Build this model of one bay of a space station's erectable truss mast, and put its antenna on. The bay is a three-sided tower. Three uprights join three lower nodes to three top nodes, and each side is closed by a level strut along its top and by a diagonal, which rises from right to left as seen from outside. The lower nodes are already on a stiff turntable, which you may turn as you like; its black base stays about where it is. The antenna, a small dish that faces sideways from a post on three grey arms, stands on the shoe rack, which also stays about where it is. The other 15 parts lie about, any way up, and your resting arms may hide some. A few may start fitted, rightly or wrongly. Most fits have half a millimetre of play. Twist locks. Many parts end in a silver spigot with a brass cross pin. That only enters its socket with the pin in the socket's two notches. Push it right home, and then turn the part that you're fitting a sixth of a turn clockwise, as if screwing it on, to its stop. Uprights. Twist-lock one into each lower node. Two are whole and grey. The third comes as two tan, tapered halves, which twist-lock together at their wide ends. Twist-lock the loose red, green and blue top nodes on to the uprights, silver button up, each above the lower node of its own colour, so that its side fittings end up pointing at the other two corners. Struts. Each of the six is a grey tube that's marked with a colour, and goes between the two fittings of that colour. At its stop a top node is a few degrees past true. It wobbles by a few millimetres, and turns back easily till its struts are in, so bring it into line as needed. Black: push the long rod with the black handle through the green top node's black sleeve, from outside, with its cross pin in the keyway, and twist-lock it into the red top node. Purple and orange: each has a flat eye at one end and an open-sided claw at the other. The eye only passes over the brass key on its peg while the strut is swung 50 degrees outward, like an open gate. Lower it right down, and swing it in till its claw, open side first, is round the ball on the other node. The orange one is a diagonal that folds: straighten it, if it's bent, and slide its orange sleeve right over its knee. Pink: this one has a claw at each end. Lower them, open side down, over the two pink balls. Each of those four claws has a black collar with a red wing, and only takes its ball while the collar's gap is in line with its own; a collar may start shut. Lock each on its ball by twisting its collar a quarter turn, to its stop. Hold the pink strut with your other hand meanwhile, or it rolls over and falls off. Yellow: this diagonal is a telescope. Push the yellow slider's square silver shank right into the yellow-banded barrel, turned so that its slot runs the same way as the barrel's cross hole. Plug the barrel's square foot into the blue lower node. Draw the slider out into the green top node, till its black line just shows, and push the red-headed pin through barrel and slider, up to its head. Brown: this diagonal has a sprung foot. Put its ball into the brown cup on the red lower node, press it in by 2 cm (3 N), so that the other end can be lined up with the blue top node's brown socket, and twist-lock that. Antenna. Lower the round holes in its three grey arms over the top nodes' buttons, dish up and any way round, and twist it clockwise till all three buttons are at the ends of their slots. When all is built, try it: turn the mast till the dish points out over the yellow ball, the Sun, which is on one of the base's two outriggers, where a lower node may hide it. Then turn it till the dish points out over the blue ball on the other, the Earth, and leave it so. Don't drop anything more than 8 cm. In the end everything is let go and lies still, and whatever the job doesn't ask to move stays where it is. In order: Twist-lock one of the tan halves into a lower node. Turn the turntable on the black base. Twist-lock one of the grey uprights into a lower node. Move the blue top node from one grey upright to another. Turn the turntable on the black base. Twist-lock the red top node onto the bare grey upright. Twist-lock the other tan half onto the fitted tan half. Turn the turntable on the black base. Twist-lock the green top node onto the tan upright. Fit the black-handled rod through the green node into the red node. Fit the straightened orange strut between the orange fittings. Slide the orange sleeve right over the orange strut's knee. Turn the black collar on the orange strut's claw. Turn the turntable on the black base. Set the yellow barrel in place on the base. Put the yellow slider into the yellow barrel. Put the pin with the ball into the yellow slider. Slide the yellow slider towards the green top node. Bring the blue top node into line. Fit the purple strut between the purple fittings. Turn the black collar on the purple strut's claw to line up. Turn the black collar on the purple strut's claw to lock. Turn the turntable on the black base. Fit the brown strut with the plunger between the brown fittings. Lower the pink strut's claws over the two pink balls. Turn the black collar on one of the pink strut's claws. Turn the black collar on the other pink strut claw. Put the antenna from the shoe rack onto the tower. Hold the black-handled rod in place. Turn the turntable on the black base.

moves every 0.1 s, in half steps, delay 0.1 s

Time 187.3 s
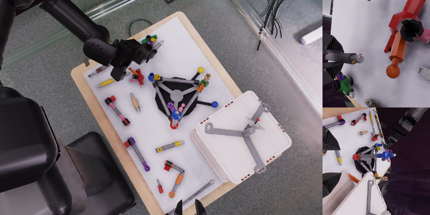C575 R522710235497546589600500504038e467636136 L493764383544577546429499570016e403662379

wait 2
L501482498488490498490
L500466496476480494490
L506454494473476492490
L502456492473476492490
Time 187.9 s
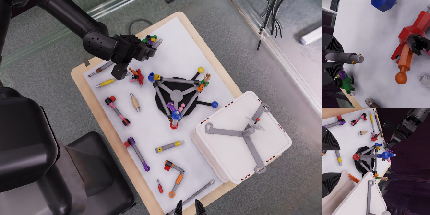C575 R522710235497546589600500504038e467636136 L492760383541581542422508562016e400661380

L502454492473476492490
L501456494473476492490
L502454492473476492490
L499456493473476492490
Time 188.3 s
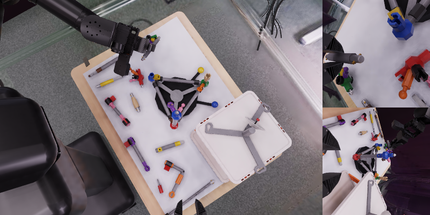C575 R522710235497546589600500504038e467636136 L491752381539587532413523544016e394658380

L499456493473476492490
L498458492473476492490
L498458492473478492490
L496460491472478493490
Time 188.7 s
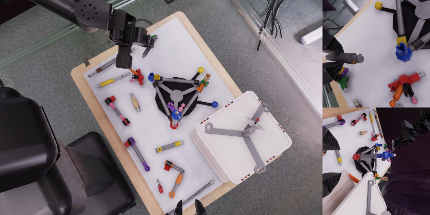C575 R522710235497546589600500504038e467636136 L490744379538590520409534522016e388657381

L493460492473476492490
L494462490474476493490
L492464489473476494490
L492464489473476492490
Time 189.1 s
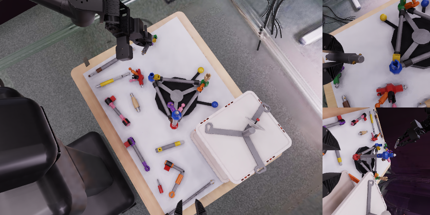C575 R522710235497546589600500504038e467636136 L488736376540591508408540498016e381656380

L490466490473476492490e466506495
L489470487473476494490
L486476483472476493490
L486476483473476492490
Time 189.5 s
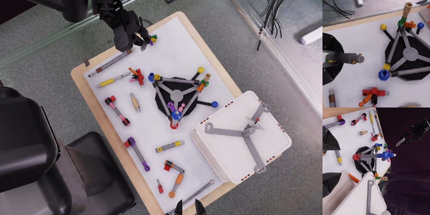C575 R522710235497546589600500504038e467636136 L486730374544590497413542474016e375656380

L485480485473476494490
L487482482473476494490
L485486482473476494490
L483488481472476493490
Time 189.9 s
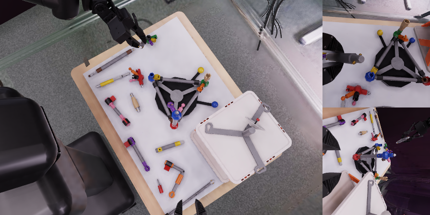C575 R522710235497546589600500504038e467636136 L483726370549586487422538450016e369655378

L487494479472476493490
L488498477473476494490
L490506476473478494490
L493510476473478494490
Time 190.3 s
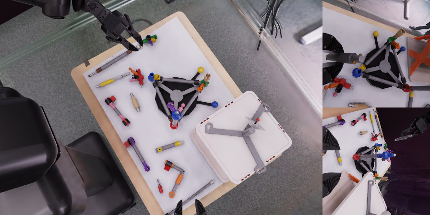C575 R522710235497546589600500504038e467636136 L481724365557580480434529431016e363655376

L498518471472476493490
L502522467471476495490
L511532465472476496490
L520534468475478495490
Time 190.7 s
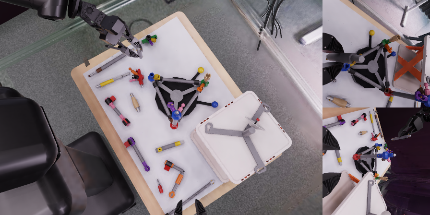C575 R522710235497546589600500504038e467636136 L482727359565572475449516415016e361656376

L514528476482488499490
L515524485488492500490
L521520487489492499490
L518520485491492500490
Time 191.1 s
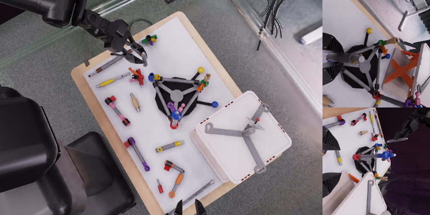C575 R522710235497546589600500504038e467636136 L486731355569567473458507410016e364658377

L515516490494494499490
L512514491494496499490
L508512493495496502490
L508512493495496502490
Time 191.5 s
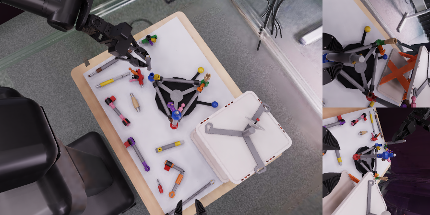C575 R522710235497546589600500504038e467636136 L489733353571565473461503408016e367659377

L510510494496496500490
L508510493496496500490
L508510493
L505508496
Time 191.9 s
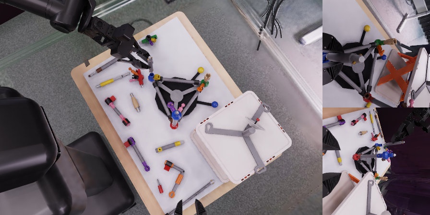C575 R522710235497546589600500504038e467636136 L491735352571564473464501407016e369660378

L501506498
L497504501
hold
hold
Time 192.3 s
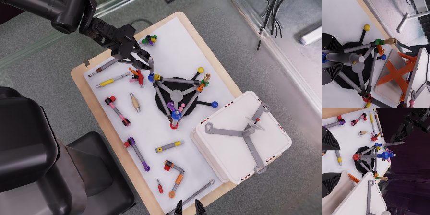C575 R522710235497546589600500504038e467636136 L491735351571565473464500407016e370660378

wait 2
L501504498
L500510496500498500490
L498510495
L498506495
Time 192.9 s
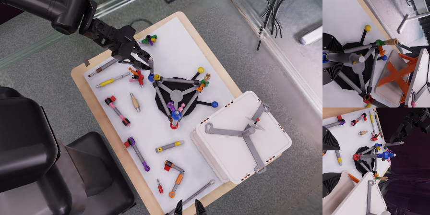C575 R522710235497546589600500504038e467636136 L491737351572565473465500406016e370661378

L500500496
L500500496
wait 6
L500502500
L497504501
L497506501
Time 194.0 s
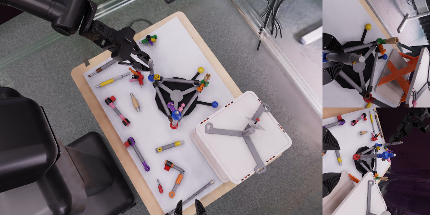C575 R522710235497546589600500504038e467636136 L491737350572564473465500406016e370661378

L499506502
L499508502
L501508503
L501510503
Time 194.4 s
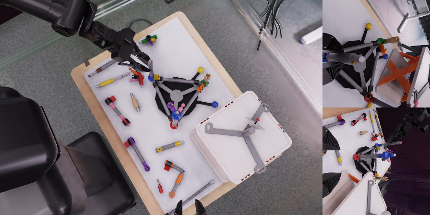C575 R522710235497546589600500504038e467636136 L491738350572564473465500407016e370661378

L502514501
L500510500
L500510500
L500512500
